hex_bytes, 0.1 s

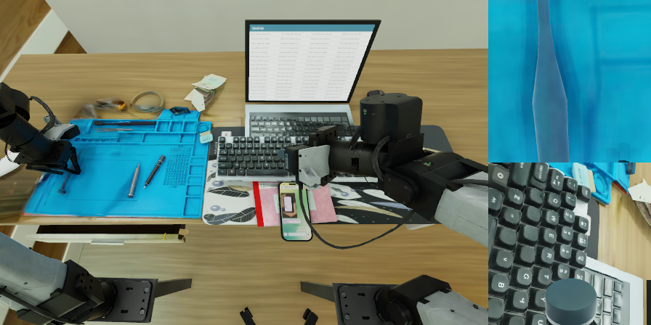R 91 403 228, -73 55 41, -9 -68 73, 8. L -481 530 247, 0 99 -11, 100 0 -2, 43. Camera 551, -1 89 45, 100 1 0

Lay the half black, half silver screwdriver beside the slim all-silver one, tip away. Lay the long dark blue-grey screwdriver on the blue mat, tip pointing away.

84B81085F7E986B777FFF7F785E7767C08068078D9
